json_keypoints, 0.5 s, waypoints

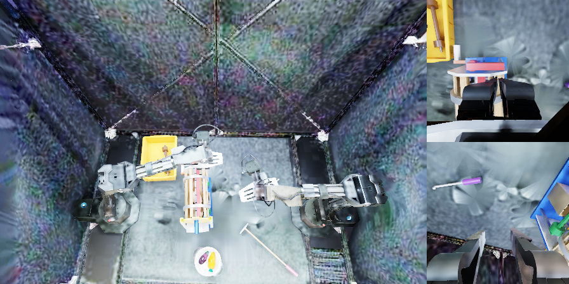R 54 -154 240, 33 11 -94, -35 94 -1, 30. L 151 51 249, 21 3 -98, 7 -100 -1, 0. Camera -225 -6 1236, 45 2 -89, 2 -100 -1
{"right": {"points": [14.9, -167.2, 352.9, 63.2, -177.2, 240.7, 45.8, -130.6, 240.1]}, "left": {"points": [126.1, 47.8, 366.7, 151.9, 41.1, 249.3, 150.5, 61.0, 249.5]}}

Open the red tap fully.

{"right": {"points": [14.9, -167.1, 352.9, 63.3, -177.4, 240.7, 45.7, -130.2, 240.0]}, "left": {"points": [150.6, 54.7, 357.7, 176.5, 46.4, 240.4, 175.1, 66.3, 240.4]}}
